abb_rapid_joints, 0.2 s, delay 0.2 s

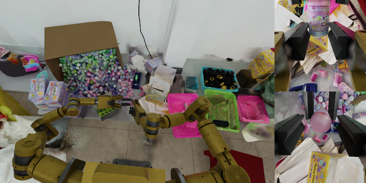R joints -10 94 21 -100 32 106 3, 440 22 272, 68 33 -66, 71 -6 71, 46. L joints 46 56 -41 -104 -68 38 61, 467 47 248, 24 -91 -33, -71 6 -70, 26. Camera -6 -38 1243, 49 3 -87, 9 -100 2
T_ROB_R: MoveAbsJ [-10.4,93.9,20.5,-99.8,31.6,105.7,2.9], vmax, fine, tool0;
T_ROB_R: g_MoveTo 46.1;
T_ROB_L: MoveAbsJ [45.8,56.3,-40.7,-103.9,-68.2,37.9,61.4], vmax, fine, tool0;
T_ROB_L: g_MoveTo 25.9;

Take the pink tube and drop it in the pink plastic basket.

T_ROB_R: MoveAbsJ [-11.1,93.1,20.2,-99.4,31.2,104.2,2.4], vmax, fine, tool0;
T_ROB_R: g_MoveTo 0.0;
T_ROB_L: MoveAbsJ [45.7,56.3,-40.5,-103.4,-68.9,37.7,62.6], vmax, fine, tool0;
T_ROB_L: g_MoveTo 0.0;
